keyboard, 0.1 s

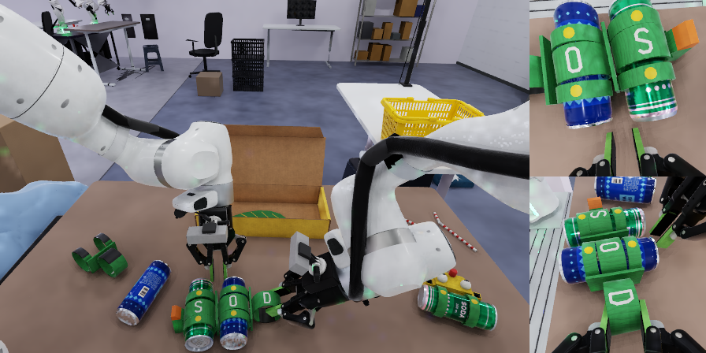R 28 554 379, -78 62 12, 8 -9 99, 34. L -99 564 460, 4 92 -39, -100 0 -10, 26. Camera 595, 1 54 84, 100 -1 0

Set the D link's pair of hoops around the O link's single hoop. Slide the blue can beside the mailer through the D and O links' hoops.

R> x34 L> a7 r1 s1 q1 x2
